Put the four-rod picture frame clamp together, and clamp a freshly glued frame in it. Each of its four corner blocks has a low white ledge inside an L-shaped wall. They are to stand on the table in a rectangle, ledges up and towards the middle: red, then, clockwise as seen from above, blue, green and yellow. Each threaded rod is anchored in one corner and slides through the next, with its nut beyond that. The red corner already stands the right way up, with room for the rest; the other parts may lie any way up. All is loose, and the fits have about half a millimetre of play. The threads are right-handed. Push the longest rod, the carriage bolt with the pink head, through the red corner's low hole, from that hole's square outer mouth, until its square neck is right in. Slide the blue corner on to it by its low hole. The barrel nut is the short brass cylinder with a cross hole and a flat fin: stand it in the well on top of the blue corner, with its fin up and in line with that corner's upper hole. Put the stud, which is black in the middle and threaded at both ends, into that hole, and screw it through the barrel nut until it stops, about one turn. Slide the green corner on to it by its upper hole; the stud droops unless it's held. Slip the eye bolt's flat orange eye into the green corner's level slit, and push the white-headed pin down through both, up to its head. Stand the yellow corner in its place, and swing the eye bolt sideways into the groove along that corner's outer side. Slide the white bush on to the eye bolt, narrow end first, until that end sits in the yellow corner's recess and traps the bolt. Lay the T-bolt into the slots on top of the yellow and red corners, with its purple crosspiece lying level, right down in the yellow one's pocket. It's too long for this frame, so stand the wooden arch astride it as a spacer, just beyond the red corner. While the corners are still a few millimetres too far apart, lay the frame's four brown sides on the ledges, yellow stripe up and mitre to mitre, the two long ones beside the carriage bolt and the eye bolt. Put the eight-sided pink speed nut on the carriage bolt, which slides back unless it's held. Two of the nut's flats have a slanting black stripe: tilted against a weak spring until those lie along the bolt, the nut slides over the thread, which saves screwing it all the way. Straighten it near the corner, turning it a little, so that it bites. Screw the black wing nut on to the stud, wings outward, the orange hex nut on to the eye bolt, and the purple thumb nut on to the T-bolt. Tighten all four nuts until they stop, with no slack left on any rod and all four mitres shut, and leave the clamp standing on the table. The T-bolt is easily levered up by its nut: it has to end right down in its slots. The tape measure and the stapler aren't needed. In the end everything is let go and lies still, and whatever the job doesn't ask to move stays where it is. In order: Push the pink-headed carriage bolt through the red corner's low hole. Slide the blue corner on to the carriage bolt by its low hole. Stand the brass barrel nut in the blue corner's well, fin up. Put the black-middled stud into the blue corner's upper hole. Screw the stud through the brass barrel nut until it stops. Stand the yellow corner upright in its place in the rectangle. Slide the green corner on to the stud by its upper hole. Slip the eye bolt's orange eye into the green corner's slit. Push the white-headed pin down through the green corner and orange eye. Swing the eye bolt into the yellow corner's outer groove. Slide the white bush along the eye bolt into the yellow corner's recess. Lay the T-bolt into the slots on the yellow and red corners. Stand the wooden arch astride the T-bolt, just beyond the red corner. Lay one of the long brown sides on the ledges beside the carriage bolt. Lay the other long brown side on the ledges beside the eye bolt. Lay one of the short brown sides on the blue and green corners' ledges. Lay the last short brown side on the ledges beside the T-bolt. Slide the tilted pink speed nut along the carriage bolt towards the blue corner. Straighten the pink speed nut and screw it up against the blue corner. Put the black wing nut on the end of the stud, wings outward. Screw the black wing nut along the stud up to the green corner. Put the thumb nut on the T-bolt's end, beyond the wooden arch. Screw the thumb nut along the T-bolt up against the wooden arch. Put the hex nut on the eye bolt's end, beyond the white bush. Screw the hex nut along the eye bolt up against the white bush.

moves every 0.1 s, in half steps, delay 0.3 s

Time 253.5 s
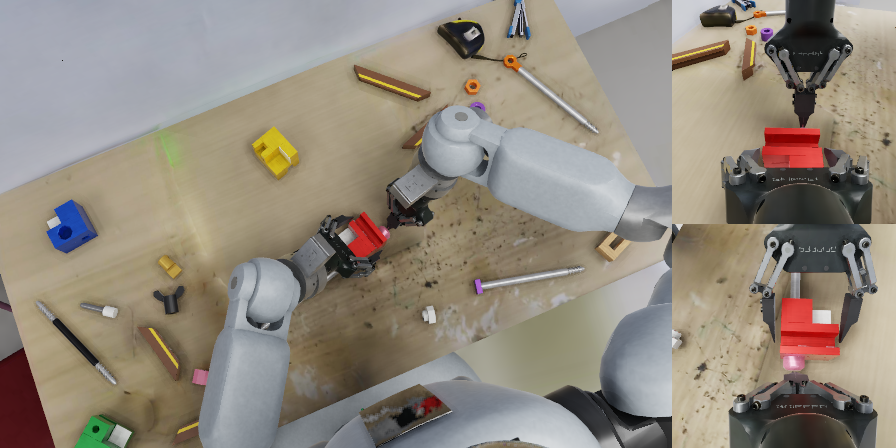C578 R525806313475594477435501576000e622713290 L516802311554571545565498424079e460741189

R505502504 L445464486500500504509
R504502502 L441478495498502506500
L434492503494502508500
L425498510494502510500
